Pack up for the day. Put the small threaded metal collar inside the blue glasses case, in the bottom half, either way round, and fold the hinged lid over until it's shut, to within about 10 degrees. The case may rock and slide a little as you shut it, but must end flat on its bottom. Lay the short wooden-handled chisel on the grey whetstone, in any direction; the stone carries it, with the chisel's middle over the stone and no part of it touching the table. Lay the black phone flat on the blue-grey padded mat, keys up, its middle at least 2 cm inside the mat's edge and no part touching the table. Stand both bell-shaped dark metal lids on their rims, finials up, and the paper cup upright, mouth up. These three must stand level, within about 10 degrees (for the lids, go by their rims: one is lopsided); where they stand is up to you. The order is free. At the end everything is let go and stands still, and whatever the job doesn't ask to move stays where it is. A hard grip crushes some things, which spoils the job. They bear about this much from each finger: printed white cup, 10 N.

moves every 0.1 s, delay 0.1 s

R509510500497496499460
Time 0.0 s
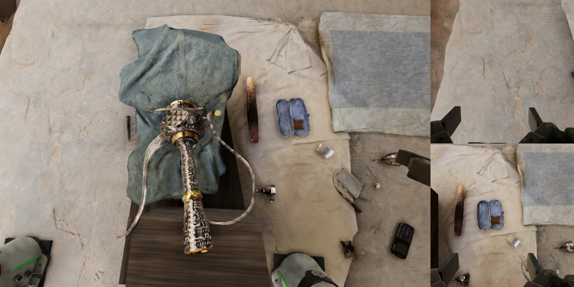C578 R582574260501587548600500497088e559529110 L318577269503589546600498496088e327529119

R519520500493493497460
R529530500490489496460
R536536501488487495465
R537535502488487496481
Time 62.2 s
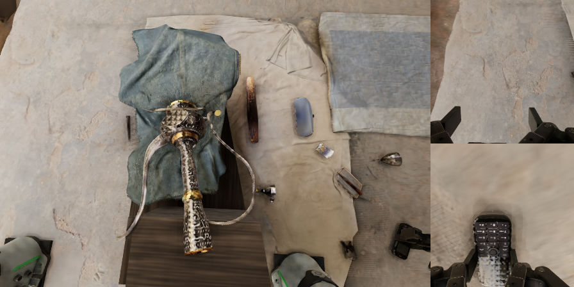C578 R655667198489596476589499455046e591509196 L318577269503589546600498496088e327529119

R495457503
R495467504
R494479502
R495488498
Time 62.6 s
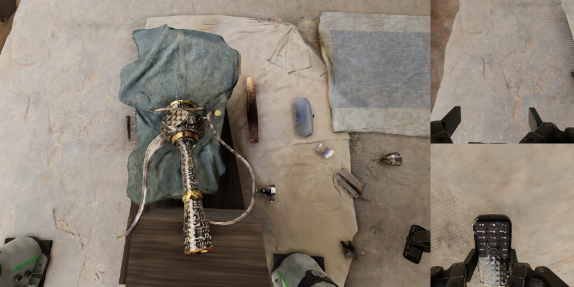C578 R655658199488597479589501454046e588506189 L318577269503589546600498496088e327529119

R496492496
R497493496
R499493498
R500493500
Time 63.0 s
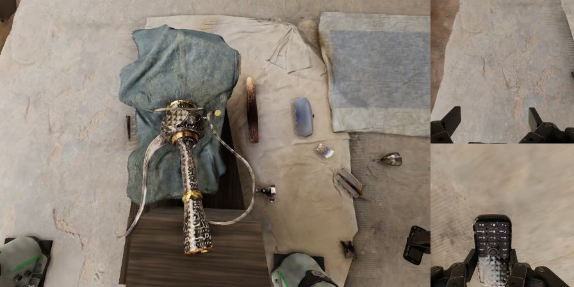C578 R654657198488597477589500454046e587505186 L318577269503589546600498496088e327529119

R500494500
R501496500
hold
hold
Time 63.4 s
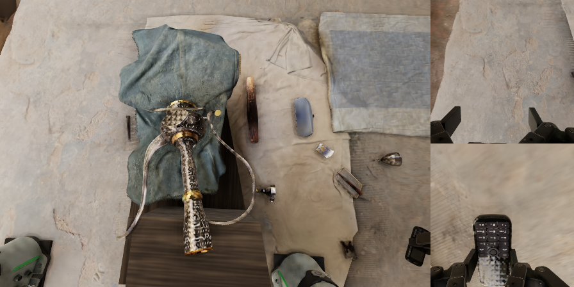C578 R654655199488597477588500453046e586504185 L318577269503589546600498496088e327529119

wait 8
R498500514500499500490
R495498529500497500490
R492496542500496500490
R491494551500496500490
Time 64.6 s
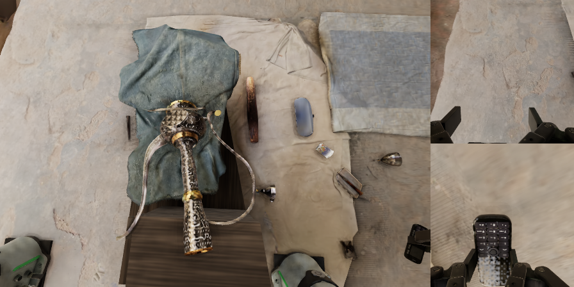C578 R652656203489597477590500456046e585504185 L318577269503589546600498496088e327529119

R491492554
R495493541500499501490
R495493540500499501490
R496494541500499501490
